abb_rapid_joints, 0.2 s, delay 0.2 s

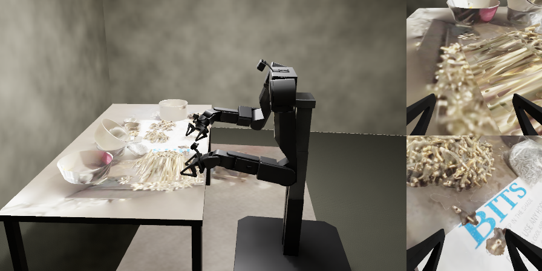R joints -17 29 13 -88 -29 44 41, 470 -187 84, 54 59 -60, 79 -59 14, 78. L joints -5 -5 1 105 6 -1 -33, 437 220 76, 92 -3 -39, -3 -100 1, 99. Camera 145 1778 819, 12 -93 -34, -99 -13 0
T_ROB_R: MoveAbsJ [-17.0,29.3,12.9,-87.5,-28.5,44.0,40.8], vmax, fine, tool0;
T_ROB_R: g_MoveTo 77.8;
T_ROB_L: MoveAbsJ [-5.1,-5.0,0.7,105.0,5.7,-0.8,-33.0], vmax, fine, tool0;
T_ROB_L: g_MoveTo 99.0;

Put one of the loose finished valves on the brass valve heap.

T_ROB_R: MoveAbsJ [-39.2,28.8,28.9,-63.2,-28.3,72.1,39.0], vmax, fine, tool0;
T_ROB_R: g_MoveTo 78.1;
